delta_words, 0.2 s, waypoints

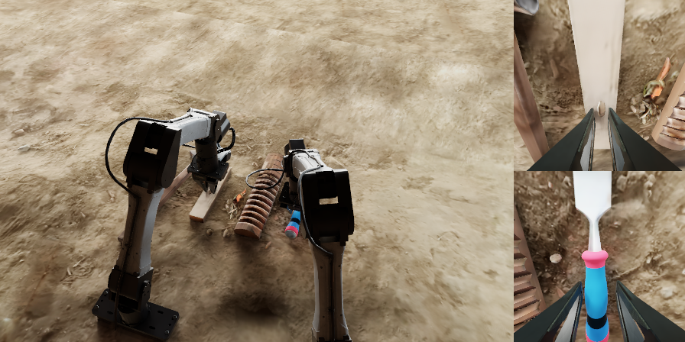R 121 1010 802, 7 99 15, 94 -2 -34, 47. L -136 994 876, 0 100 -3, 94 -1 -33, 21. Camera 1334, 0 72 69, 100 0 0

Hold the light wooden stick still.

R right 3 up 60 away 7 tipaway 2 open 1 L left 2 up 59 away 2 tipaway 1 open 1
